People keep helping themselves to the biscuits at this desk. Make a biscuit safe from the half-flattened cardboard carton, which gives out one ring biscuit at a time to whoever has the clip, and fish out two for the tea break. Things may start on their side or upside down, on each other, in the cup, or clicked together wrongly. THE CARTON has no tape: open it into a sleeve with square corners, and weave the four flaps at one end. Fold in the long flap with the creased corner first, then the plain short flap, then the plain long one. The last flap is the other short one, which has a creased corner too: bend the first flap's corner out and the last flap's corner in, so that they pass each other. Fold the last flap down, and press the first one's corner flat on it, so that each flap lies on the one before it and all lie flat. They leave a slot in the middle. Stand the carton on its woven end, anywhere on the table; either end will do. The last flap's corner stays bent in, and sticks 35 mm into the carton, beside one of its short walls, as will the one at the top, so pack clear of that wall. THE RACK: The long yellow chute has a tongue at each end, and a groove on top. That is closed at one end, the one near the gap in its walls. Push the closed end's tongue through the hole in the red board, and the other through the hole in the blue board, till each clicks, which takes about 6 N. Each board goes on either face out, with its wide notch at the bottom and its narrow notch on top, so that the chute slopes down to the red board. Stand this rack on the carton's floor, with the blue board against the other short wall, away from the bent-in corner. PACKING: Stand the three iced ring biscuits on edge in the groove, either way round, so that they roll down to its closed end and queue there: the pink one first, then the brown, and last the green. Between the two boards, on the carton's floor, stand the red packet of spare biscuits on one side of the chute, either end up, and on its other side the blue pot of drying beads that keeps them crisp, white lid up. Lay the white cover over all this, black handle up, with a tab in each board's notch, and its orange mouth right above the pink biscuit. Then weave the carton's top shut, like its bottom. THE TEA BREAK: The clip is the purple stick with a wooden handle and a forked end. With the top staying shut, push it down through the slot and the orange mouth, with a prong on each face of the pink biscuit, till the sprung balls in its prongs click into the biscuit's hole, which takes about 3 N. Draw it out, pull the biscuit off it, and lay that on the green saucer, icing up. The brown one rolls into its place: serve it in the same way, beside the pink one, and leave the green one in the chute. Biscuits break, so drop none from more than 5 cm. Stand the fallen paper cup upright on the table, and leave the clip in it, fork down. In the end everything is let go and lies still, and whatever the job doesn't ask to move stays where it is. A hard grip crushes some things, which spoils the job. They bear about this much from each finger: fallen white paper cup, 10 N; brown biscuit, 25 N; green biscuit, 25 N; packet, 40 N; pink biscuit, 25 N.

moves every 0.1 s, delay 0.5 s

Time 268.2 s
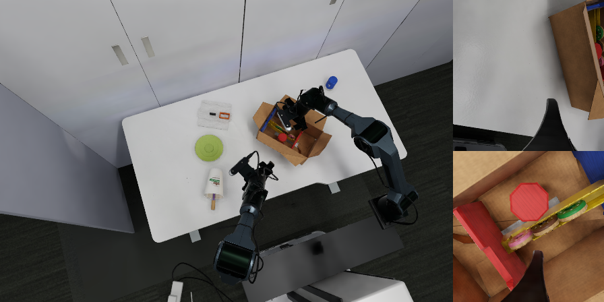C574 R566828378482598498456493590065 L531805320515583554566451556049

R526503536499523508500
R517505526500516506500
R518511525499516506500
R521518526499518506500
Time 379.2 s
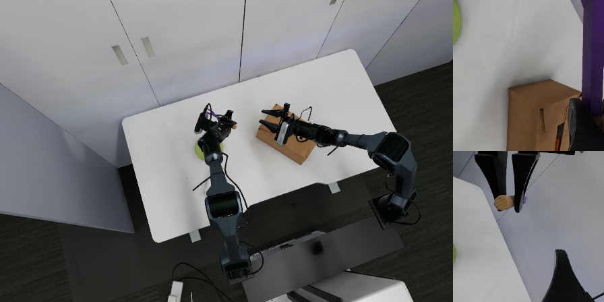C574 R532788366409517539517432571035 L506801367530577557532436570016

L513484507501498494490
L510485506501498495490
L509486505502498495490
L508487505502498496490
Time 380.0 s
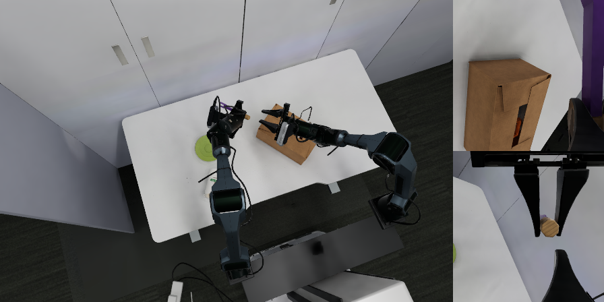C574 R532788366409517539517432571035 L516796372537572558520433571016

L501490502
L500490502
L500490502
L500490502
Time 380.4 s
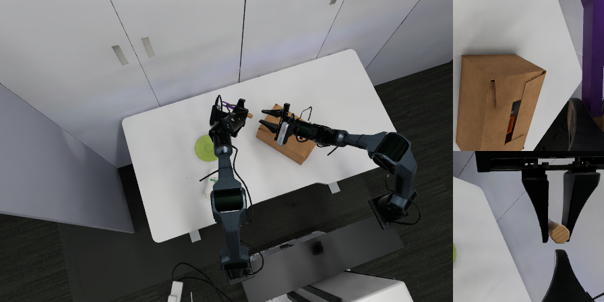C574 R532788366409517539517432571035 L518795373539571558518432571016

L500491502
L499492501
L499493501
L499495500
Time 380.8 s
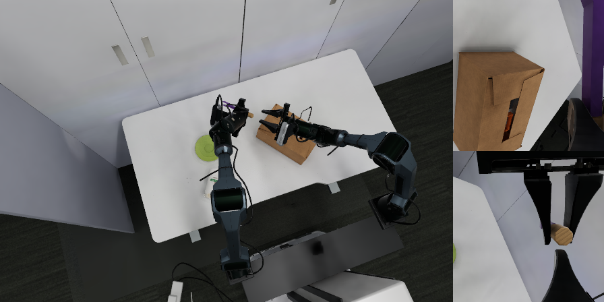C574 R532788366409517539517432571035 L519795373540571558517432571016

L499497500
hold
hold
hold
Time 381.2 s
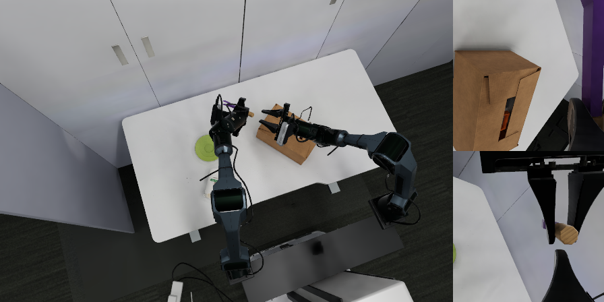C574 R532788366409517539517432571035 L519793374540570559516431571016

hold
R491499501499501501500
R484499502
R480497502498501501500
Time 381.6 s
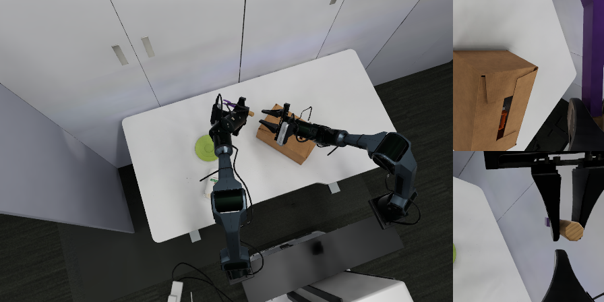C574 R532788366409517539517432571035 L519792374540569560516430570016

R484497503
R487498505
R489499506
R490499506
R491499505
R491499505
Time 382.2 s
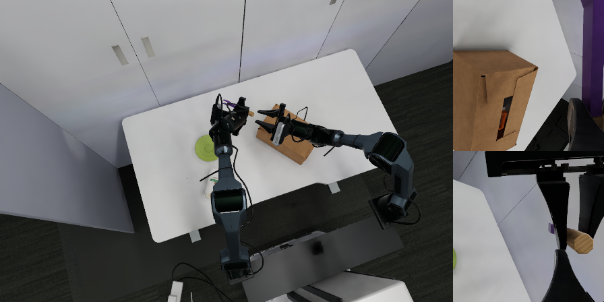C574 R527788366409517538517433572035 L519792374540569560516430570016

R490499505
R492499504
R495499502
R498498502
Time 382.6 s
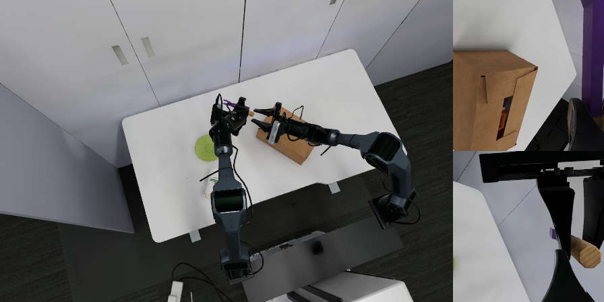C574 R524789367409517538517433572035 L519792374540569560516430570016

R498498502499501501465
R498497502499501501465
R498497502499501501480
R499498500499501500485
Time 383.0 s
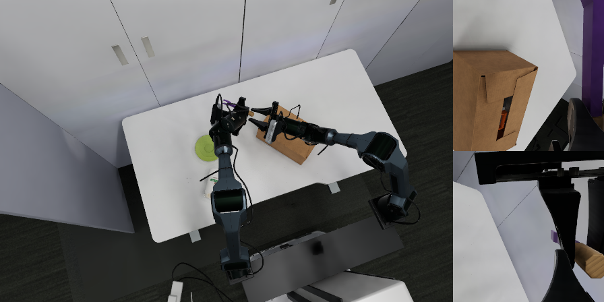C574 R522789368409517538517433572035 L519792374540569560516430570016

R499498500499501500485
R499499500500501500485
R500499500
hold
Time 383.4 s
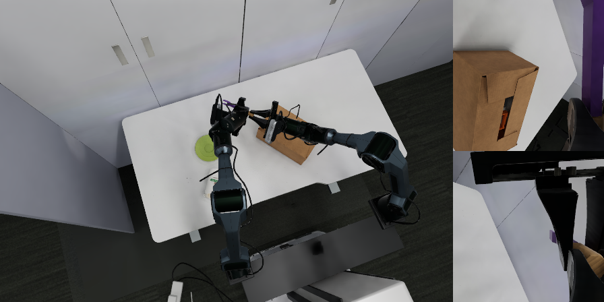C574 R522789368409517538518433572015 L519792373540570560516431570016

hold
hold
L501499501500500500514
L501499501500500500513
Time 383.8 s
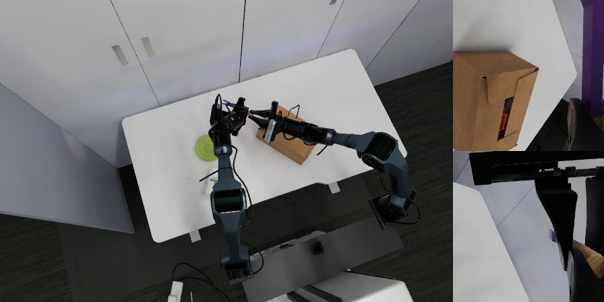C574 R521789368410518539518434572015 L519792373540570560516431570016

L501499500500500500510
hold
hold
hold
hold
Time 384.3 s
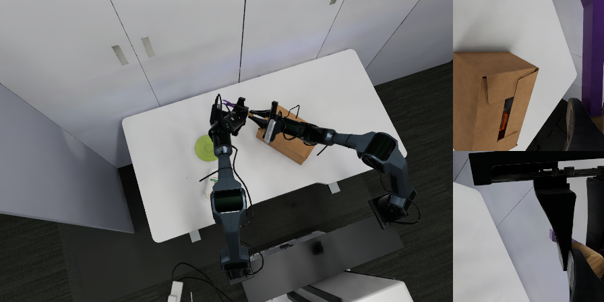C574 R521789369410518539519434572015 L519792374540570560516431570027

hold
L493491492
L487482483
L501490480498508500510
L515504482497515500510
R509495512500504499490 L524515486496518500522
R518490523501509497490 L528517490496518500518
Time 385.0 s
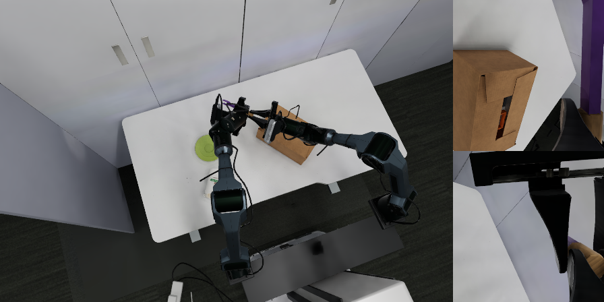C574 R521789369410518540519434572015 L519792374540569560516430570027

R524487532501512495490 L528518492497517499508
R522489530501511496490 L523515493497513498500
R527484534500513497490 L525518488496515498500
R535479541500515498490 L530523483494518498500
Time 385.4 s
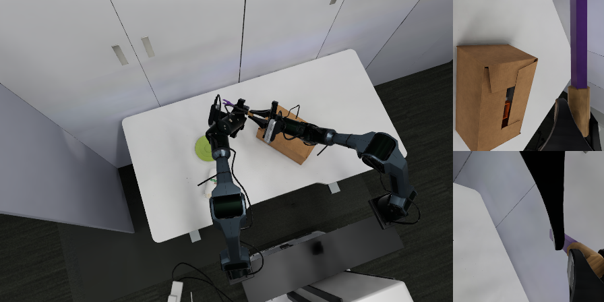C574 R521789369410518540519433572015 L520788368545570555524431568045

R541475548500518498490 L534526479493521498500
R536475545500516501490 L530527476491519498500
R542470549499517502490 L531531471490521498500
R549464553499519503490 L534535466489523498500
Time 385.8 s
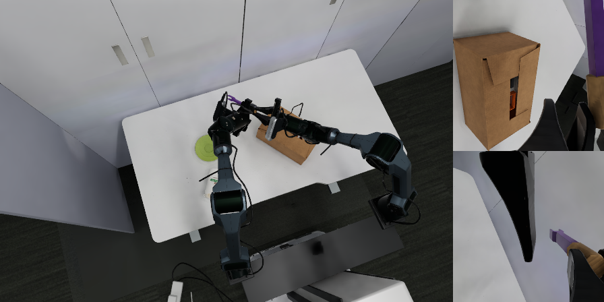C574 R525788372414523545518430569015 L524789370549569553530429564053

R543464550500517505490 L530534466489521498500
R547459555500519506490 L531537462488523499500
R540457553502517509490 L526538461487521499500
R523470529502510505490 L517526477492512499500
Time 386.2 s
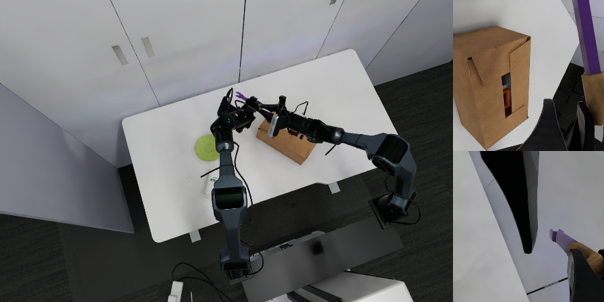C574 R531788375420532551515429568015 L529788373554566552535426558054

R519485510498505499490 L507512490496505499500
R528487509495506496490 L503507495498502500500
R537483511493508496490 L503507495498502500500
R530487510495507497490 L503507495498502499500
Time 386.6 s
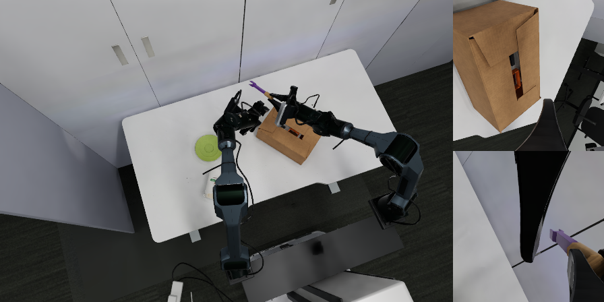C574 R542781387429534562526430567015 L537794367563568538544429555054

R529486503494504497490 L502507496498502499500
R531483497492502498490 L502507496497502500500
R536478494490501498490 L502505497
R527484496493501499490 L501502498
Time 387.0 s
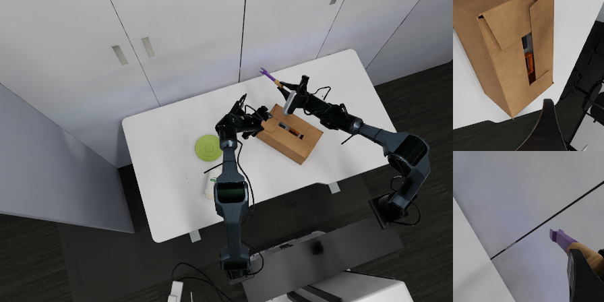C574 R552773393436535568532431566015 L539797364565569532547430554054

R520483490494497500490
R517478484494494502490
R519472479494492503490
R514479484495494503490
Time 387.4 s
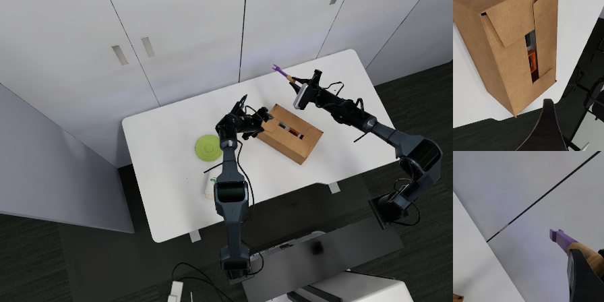C574 R561766393439542568532435569015 L539799363566569529548431555054

R509479481496493504490
R506477477496491505490
R506473475497490506490
R500478474494489505490
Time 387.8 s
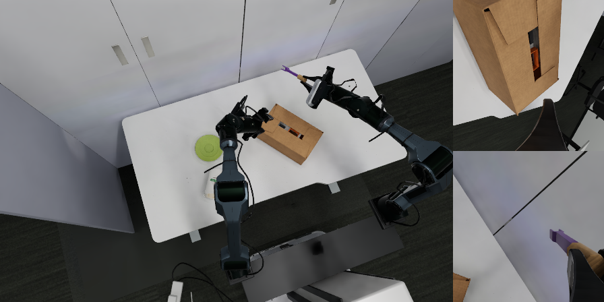C574 R567760389437545563530439574015 L540799363566569529548432555054

R495485473491489504490
R488502475484491501490
R483514478480494499490
R484525483477497495490
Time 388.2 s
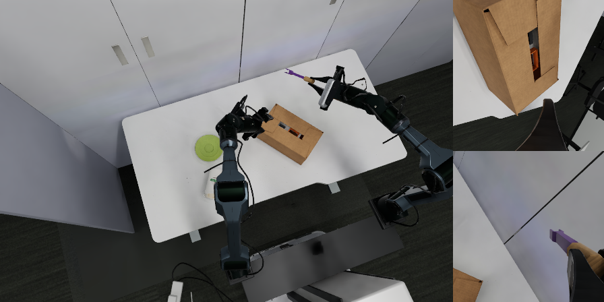C574 R571750382428543555526444579015 L539798363566569529548432555054

R485534485476499492490
R489538487475502489490
R492538489476504488490
R496536491478506487490
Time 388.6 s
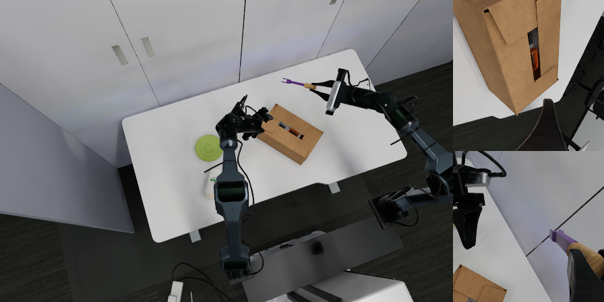C574 R569747374422546543520453586015 L539798363566569529548432555054

R500536492479507486490
R503534494481510485490
R505533495482511484490
R507532497484513484490
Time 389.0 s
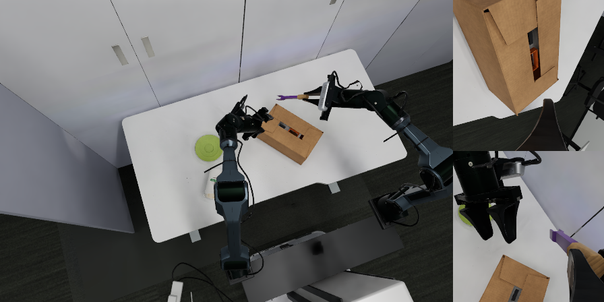C574 R564757369428564528517478596015 L539798363566569529548432555054

R509530498485515483490
R512529500487516483490
R513527502489517483490
R515524504491518483490
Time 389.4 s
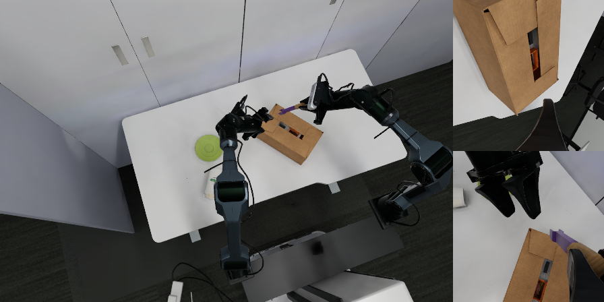C574 R564766366439577520523493597015 L539798363566569529548432555054

R515523505492519483490
R511528505495515487490
R506532505497510492490
R503532504499506495490
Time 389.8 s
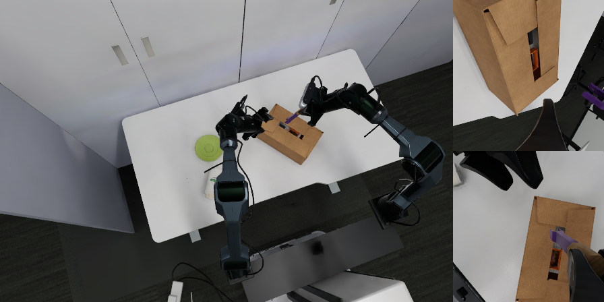C574 R567776365459590515540503592015 L539798363566569529548432555054

R501528504500504496490
R500524504500502497490
R500520504
R500518503
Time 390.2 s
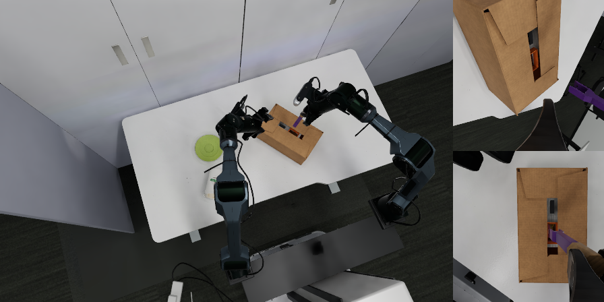C574 R570782366474595515554502584015 L539798363566569529548432555054

R500516502
R501515502
R501515502
R500515502
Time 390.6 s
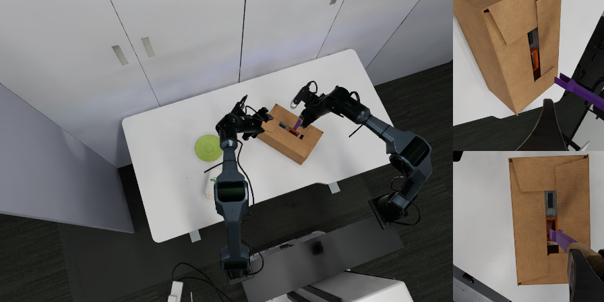C574 R571790367477596515557501582015 L539798363566569529548432555054

R500514502
R501510502
R501508502
R501506502
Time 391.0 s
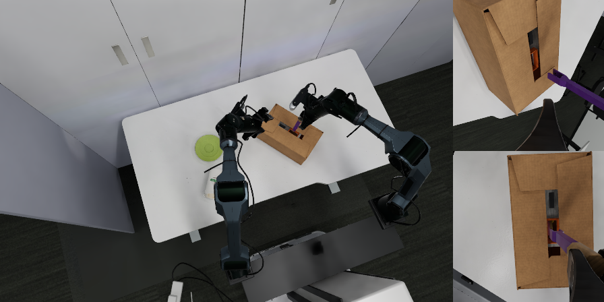C574 R571794367477596515557501582015 L539798363566569529548432555054

R501506502
R501506502
R501506502
R501505501
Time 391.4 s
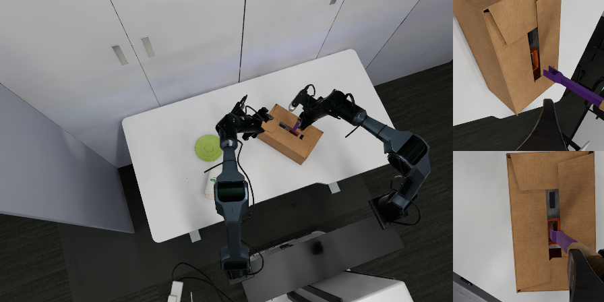C574 R571795367477596515558501582015 L539798363566569529548432555054

R501503501
hold
hold
hold
hold
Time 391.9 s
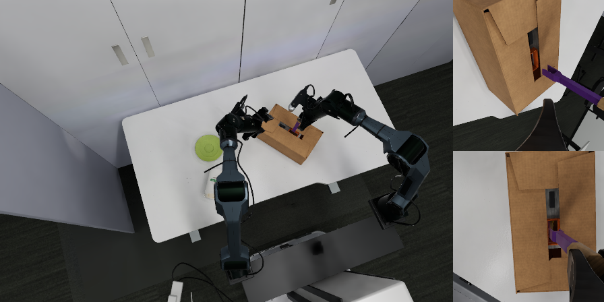C574 R571797367478596515557500582015 L539798363566569529548432555054

R502503500
R504506500
R506507501500500501490
R504503501
R502502502
R501501502
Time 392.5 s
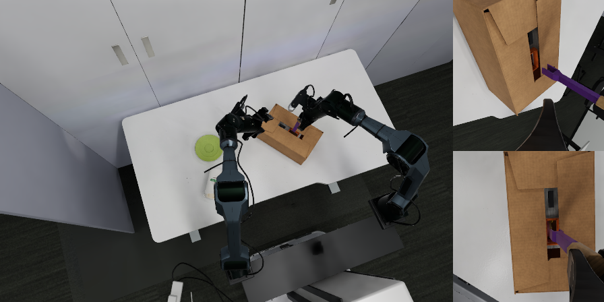C574 R571797367479597515557500582015 L539798363566569529548432555054

R500502501
R501503501
hold
hold
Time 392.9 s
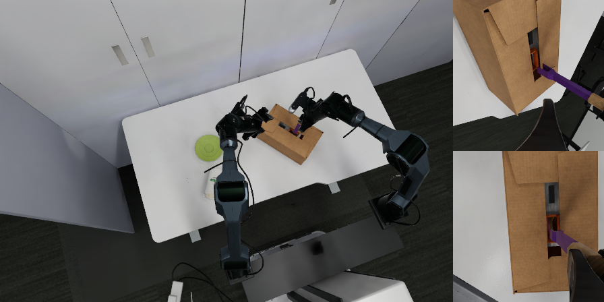C574 R572800367479597515557500582015 L539798363566569529548432555054

R500498502
R500498501
R500498501
hold
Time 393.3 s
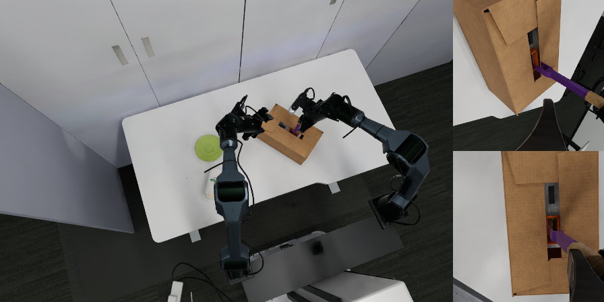C574 R572802367479597515557500582015 L539798363566569529548432555054

hold
hold
hold
R497499500
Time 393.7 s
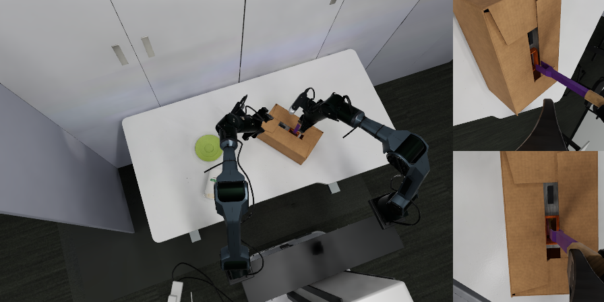C574 R572802367479597515557500582015 L539798363566569529548432555054

R495499499
R495498499
R497499499
R498500499
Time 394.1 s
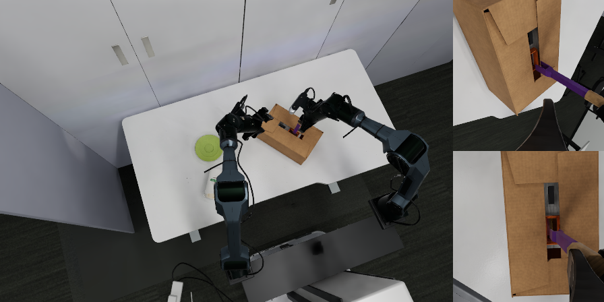C574 R572802367478596515557500582015 L539798363566569529548432555054

R498501498
R498501498
R498501498
R498501499
hold
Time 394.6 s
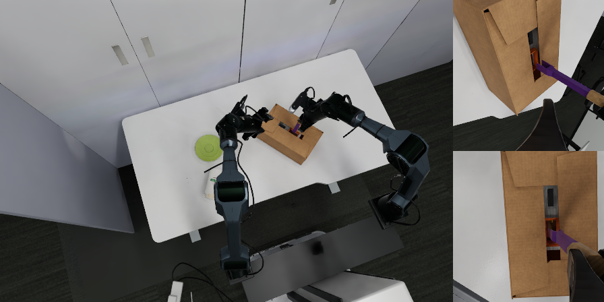C574 R572801368478596516557500582015 L539798363566569529548432555054

hold
R501501499
hold
hold
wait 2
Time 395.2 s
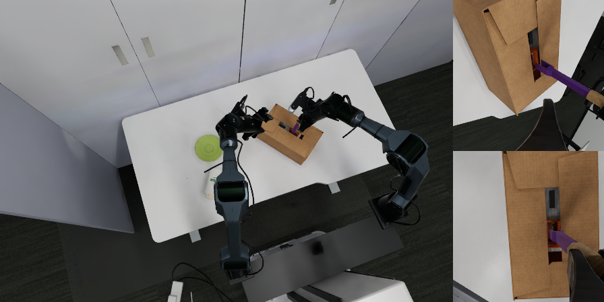C574 R571801367477596516558500582015 L539798363566569529548432555054

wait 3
R500502500
R500504500
R501506499
R501508500
R501509500
R500508501
R500506502
R500504502
R500502502
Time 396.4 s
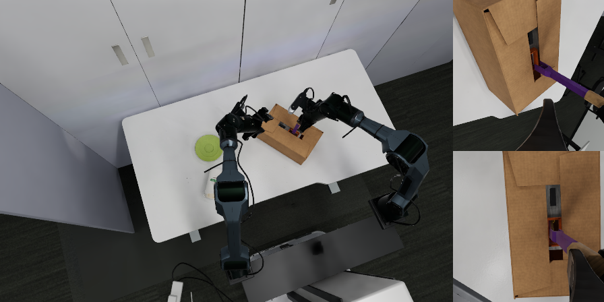C574 R572802367478597515558501582015 L539798363566569529548432555054

R500502502
R500502502
R500502502
R500502501
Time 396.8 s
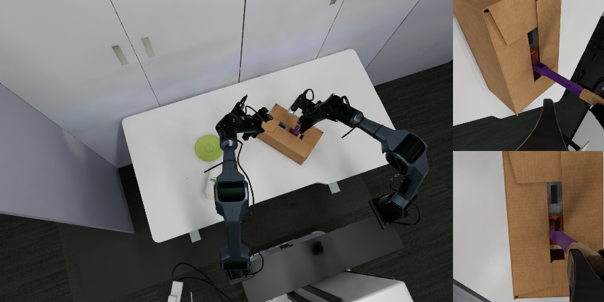C574 R572804367479597515558501582015 L539798363566569529548432555054

hold
hold
hold
hold
R501504501
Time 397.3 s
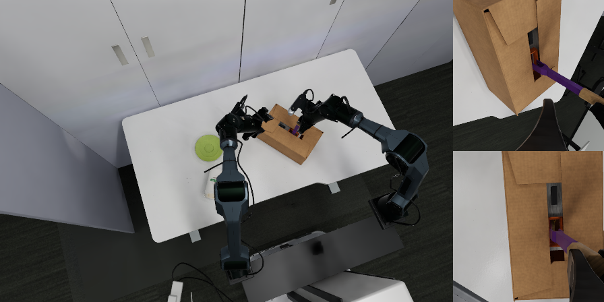C574 R572804367478596515558500582015 L539798363566569529548432555054

R501509502
R500513502
R501515503
R501517502
R501517502
